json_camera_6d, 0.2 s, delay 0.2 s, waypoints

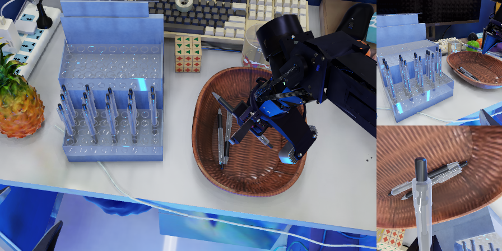R 96 -11 728, -31 29 91, -64 65 -42, 9. L -216 115 560, 52 -69 50, 85 46 -25, 88. Camera 724, 4 -55 -83
{"right": {"position": [0.096, -0.011, 0.728], "rotation": [0.706, 0.708, 0.020, -0.636, 0.646, -0.422], "gripper": 0.009}, "left": {"position": [-0.216, 0.115, 0.560], "rotation": [0.053, -0.559, -0.827, 0.853, 0.457, -0.254], "gripper": 0.088}}

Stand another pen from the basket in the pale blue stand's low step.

{"right": {"position": [0.077, -0.014, 0.724], "rotation": [0.850, 0.480, 0.219, -0.419, 0.866, -0.273], "gripper": 0.000}, "left": {"position": [-0.216, 0.115, 0.560], "rotation": [0.054, -0.558, -0.828, 0.852, 0.457, -0.253], "gripper": 0.088}}
